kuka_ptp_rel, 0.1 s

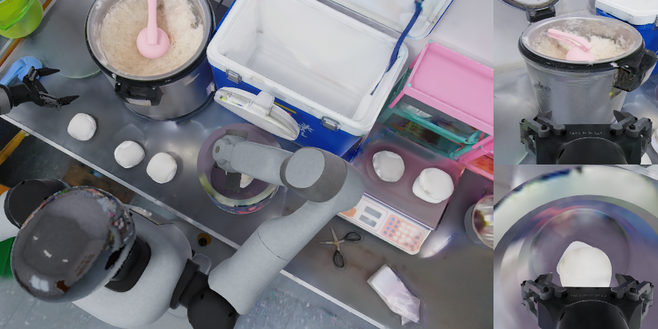R joints -126 -78 68 117 -11 11 -36, 357 -68 88, 11 3 -99, -33 94 -1, 102. L joints 143 -52 -113 -122 -53 35 51, 302 460 288, 75 -31 -58, -38 -92 1, 102. Camera 76 -245 1397, 23 12 -97, 48 -88 0

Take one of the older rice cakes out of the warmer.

R: PTP_REL {A1 0.19, A2 0.00, A3 0.15, A4 -0.09, A5 0.09, A6 0.37, A7 -0.15}
R: GRIP(96.5)
